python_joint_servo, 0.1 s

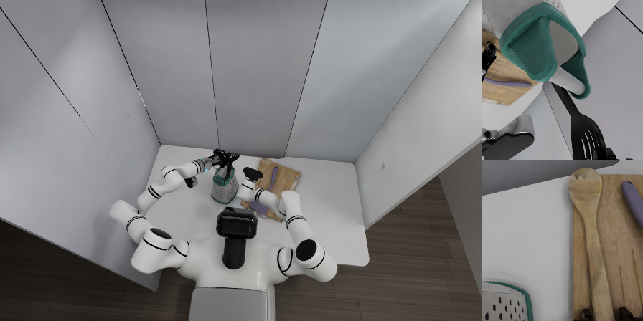R joints 71 121 -137 -40 -144 -63 263, 444 -66 32, 38 -11 -92, -30 -95 0, 37. L joints -32 -86 102 106 127 50 21, 489 66 321, 67 -57 -48, 74 54 40, 4. Camera -186 -24 1324, 54 2 -84, 7 -100 2
right.servo_j([1.241, 2.112, -2.384, -0.700, -2.519, -1.099, 4.598])
right.gripper.move(0.037)
left.servo_j([-0.550, -1.500, 1.786, 1.859, 2.217, 0.877, 0.371])
left.gripper.move(0.004)

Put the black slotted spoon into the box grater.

right.servo_j([1.242, 2.114, -2.383, -0.696, -2.517, -1.096, 4.595])
right.gripper.move(0.038)
left.servo_j([-0.535, -1.513, 1.797, 1.842, 2.218, 0.853, 0.390])
left.gripper.move(0.000)
